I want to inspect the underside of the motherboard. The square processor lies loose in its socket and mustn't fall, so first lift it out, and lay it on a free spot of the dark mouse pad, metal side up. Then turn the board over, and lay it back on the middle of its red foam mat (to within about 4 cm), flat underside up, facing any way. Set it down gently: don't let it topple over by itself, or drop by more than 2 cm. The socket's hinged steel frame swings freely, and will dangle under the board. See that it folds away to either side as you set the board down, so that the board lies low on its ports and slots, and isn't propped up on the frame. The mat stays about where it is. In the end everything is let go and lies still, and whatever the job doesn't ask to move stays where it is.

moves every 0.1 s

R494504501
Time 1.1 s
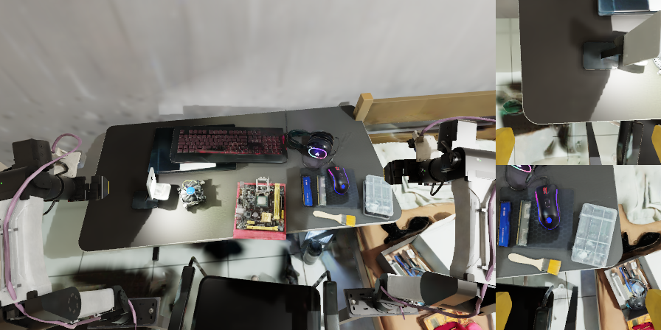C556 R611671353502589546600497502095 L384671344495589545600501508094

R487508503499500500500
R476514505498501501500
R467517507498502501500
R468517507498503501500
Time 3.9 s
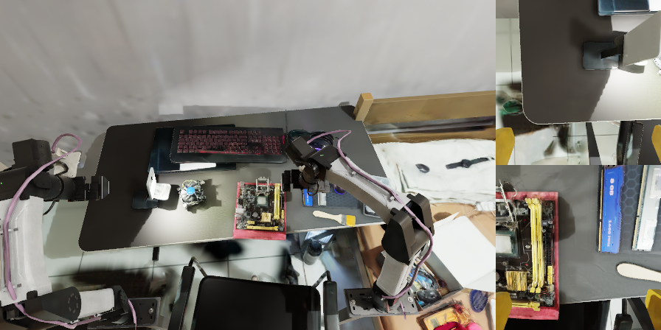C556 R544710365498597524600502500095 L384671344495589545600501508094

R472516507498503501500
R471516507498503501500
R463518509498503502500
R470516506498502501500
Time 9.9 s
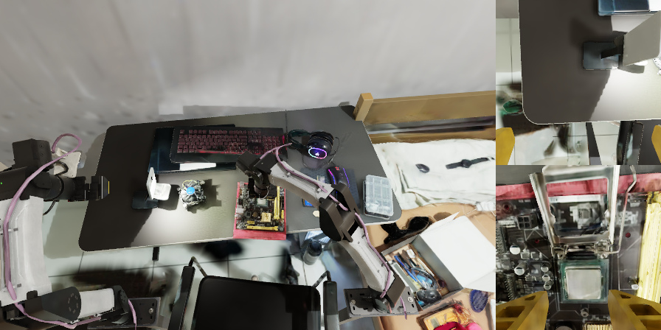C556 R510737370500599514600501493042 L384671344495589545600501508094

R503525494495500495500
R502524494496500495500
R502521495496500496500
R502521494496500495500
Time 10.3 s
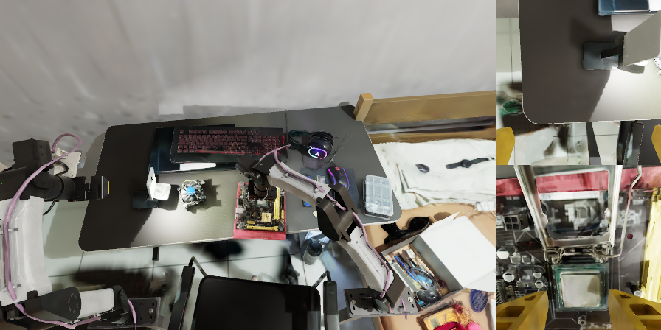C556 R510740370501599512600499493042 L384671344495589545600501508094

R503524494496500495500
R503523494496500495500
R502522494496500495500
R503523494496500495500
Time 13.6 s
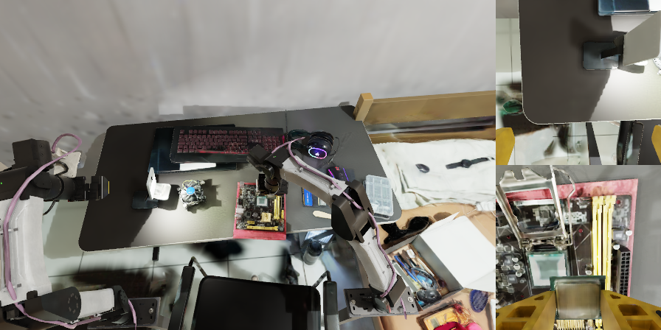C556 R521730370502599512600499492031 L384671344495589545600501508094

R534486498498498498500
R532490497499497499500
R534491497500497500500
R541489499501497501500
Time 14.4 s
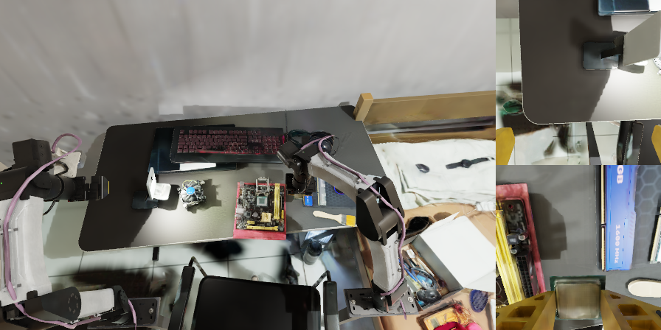C556 R546730368507600506600493493031 L384671344495589545600501508094

R528492504504497503500
R530491506504497503500
R531491506505497503500
R537493504504496503500
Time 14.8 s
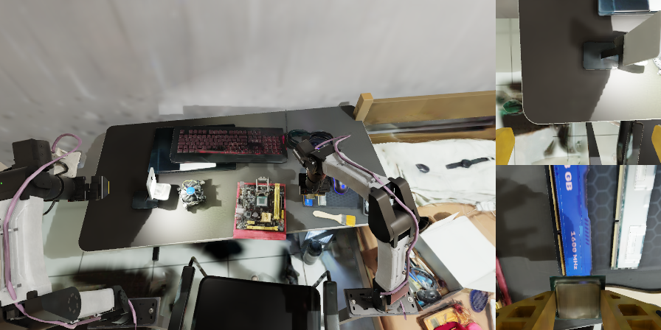C556 R555730369506600506600494493031 L384671344495589545600501508094

R529492504504497502500
R530494505504497502500
R531496505505496502500
R536499503504496502500
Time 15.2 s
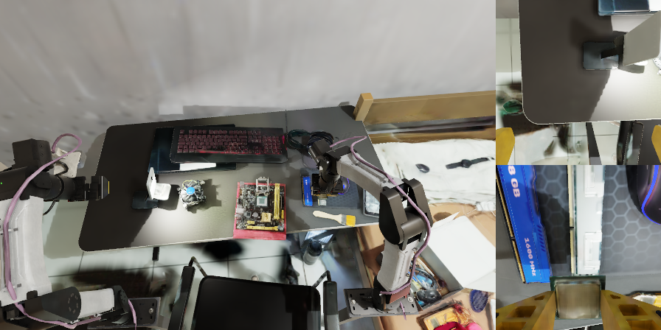C556 R568731368506600505600494493031 L384671344495589545600501508094

R527496505504497502500
R520500507506497502500
R513504507507496503500
R512507505507496503500
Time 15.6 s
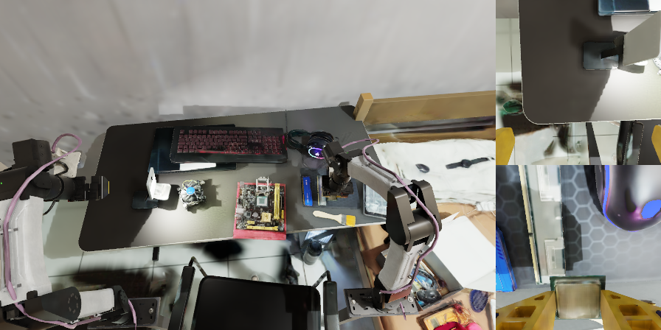C556 R576734368506600506600494494031 L384671344495589545600501508094

R512505508507497503500
R510501511508498503500
R506498510507498502500
R504497508507498502500
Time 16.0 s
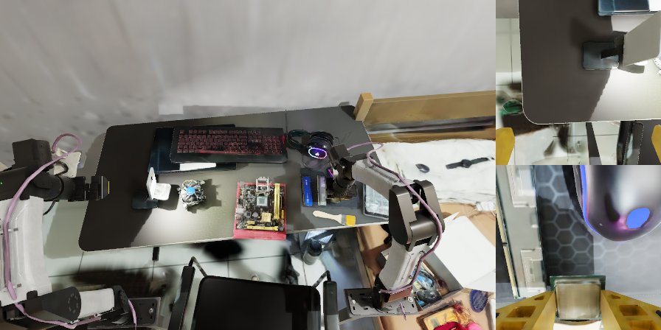C556 R580738369505600508600495495031 L384671344495589545600501508094

R504497507506498502500
R505499506506498502500
R505499507506499502500
R505499507506499502500
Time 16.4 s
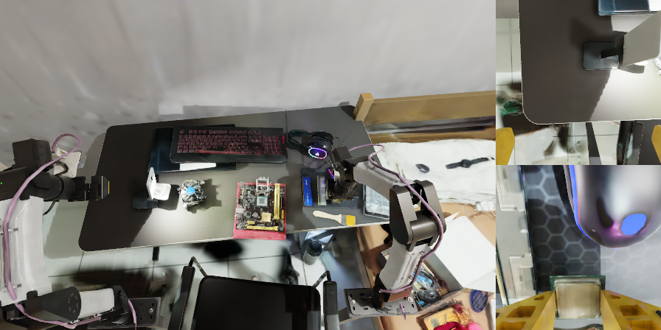C556 R581740369505599509600495495031 L384671344495589545600501508094

R503496507506499502500
R501494507505499502500
R500492506505499502500
R500492505504499502500
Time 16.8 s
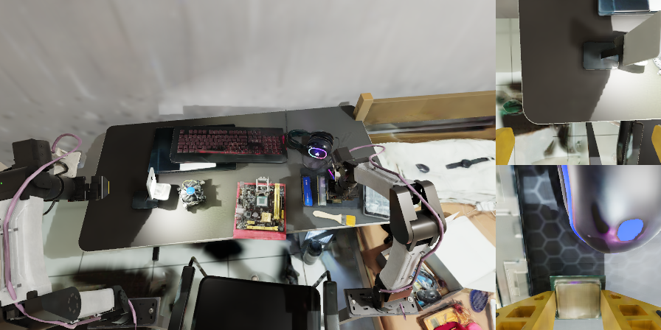C556 R582741370505599510600495495031 L384671344495589545600501508094

R500492505504499502500
R500492505504499502500
R500493504504499501500
R500496502
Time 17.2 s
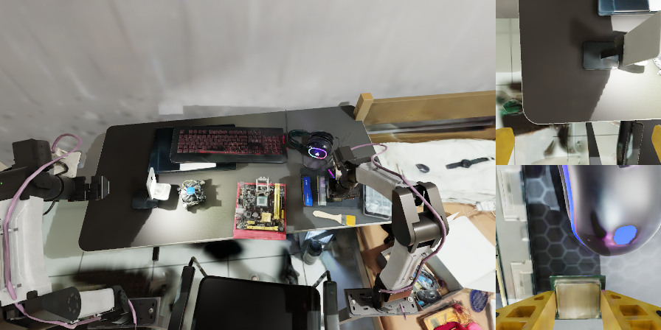C556 R582739371504599513600497496031 L384671344495589545600501508094

hold
hold
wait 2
R501503500498500500500
R502506500
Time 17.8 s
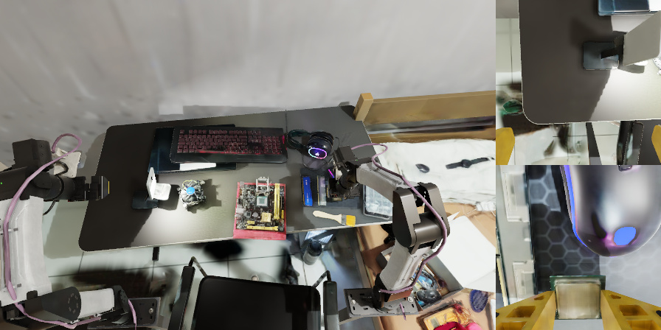C556 R582739371503599515600497496031 L384671344495589545600501508094

R502506500
R501509499497501499500
R501512498496500499500
R501513498495500499500
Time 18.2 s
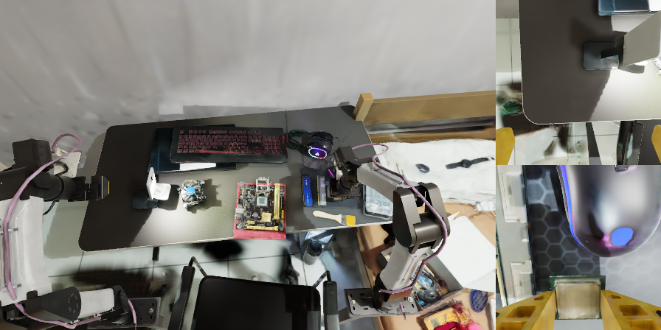C556 R582739371503599514600497496031 L384671344495589545600501508094

R501516497494500499500
R501517497494500499500
R501515497495501499500
R501514497495501499500
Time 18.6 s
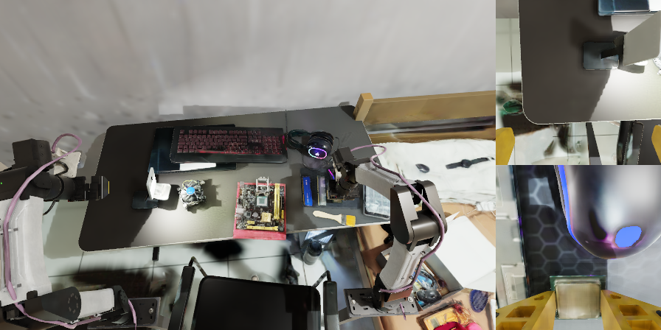C556 R582741371504599512600497497031 L384671344495589545600501508094

R501515497495501499500
R501515497495501499500
R501516496494501499500
R501516496494501499500
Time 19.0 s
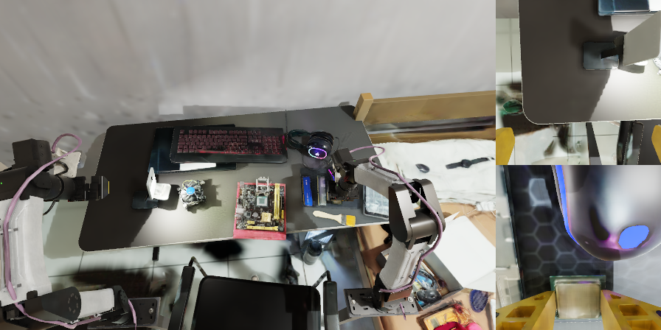C556 R583743370504599509600496497031 L384671344495589545600501508094

R501514497495501499500
R501514497495501499500
R501515496495501499500
R501515496495501499500
R500500500500500500500
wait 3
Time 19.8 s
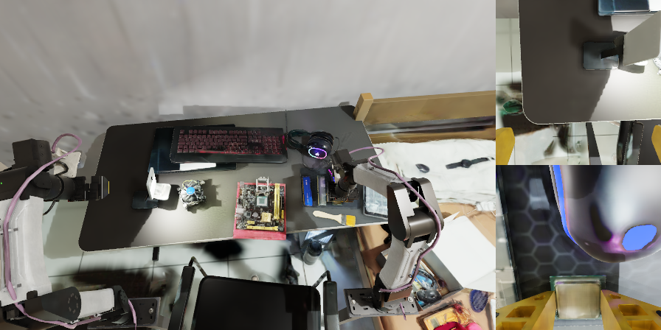C556 R583745370505600508600496497031 L384671344495589545600501508094

R500501500500500500514
R500501500500500500512
R500501499500500500507
hold
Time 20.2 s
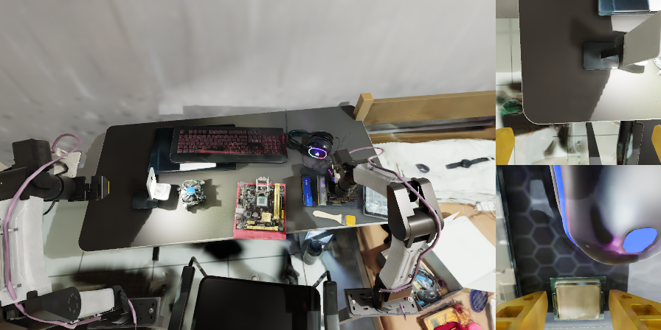C556 R583745370504600508600496497043 L384671344495589545600501508094

hold
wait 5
R500493500
R500487500
R498473500500499500500
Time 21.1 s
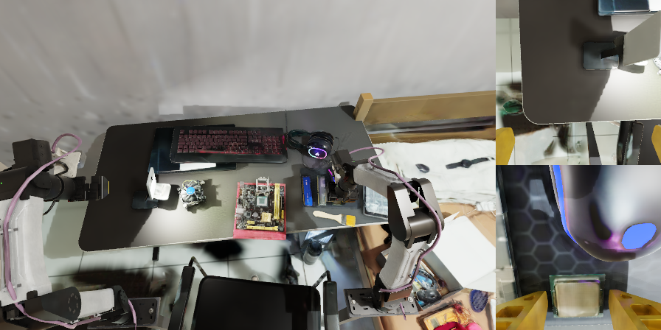C556 R583744369505600508600496497043 L384671344495589545600501508094

R495460501500498500500
R485457499501492500507
R476462494500486500507
R465473486499480499512
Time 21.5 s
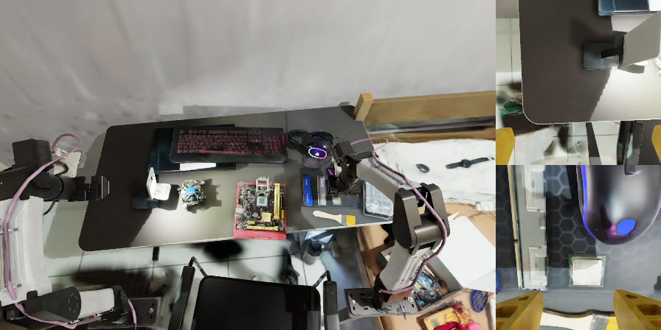C556 R580733371504599512600496501049 L384671344495589545600501508094

R458482482498476499509
R469488487498482499505
R470487489500482500509
R467485491501480500508
